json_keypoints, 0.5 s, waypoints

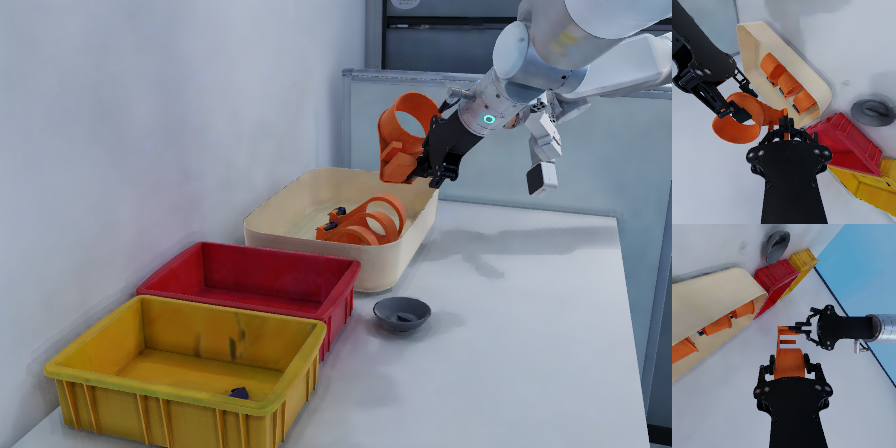R 530 -191 213, 62 77 -17, -54 57 62, 53. L 530 -116 189, 57 -50 -65, -24 65 -72, 8. Camera 339 814 453, 30 -89 -35, -95 -32 0
{"right": {"points": [456.2, -283.4, 232.7, 549.7, -211.6, 189.9, 510.4, -170.4, 235.4]}, "left": {"points": [461.9, -55.9, 267.0, 526.5, -107.3, 178.8, 533.2, -125.5, 198.8]}}

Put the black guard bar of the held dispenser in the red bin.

{"right": {"points": [456.2, -284.3, 232.0, 538.5, -200.6, 202.2, 521.0, -182.5, 222.3]}, "left": {"points": [426.9, -26.6, 306.7, 492.5, -80.5, 221.3, 497.4, -93.6, 235.7]}}
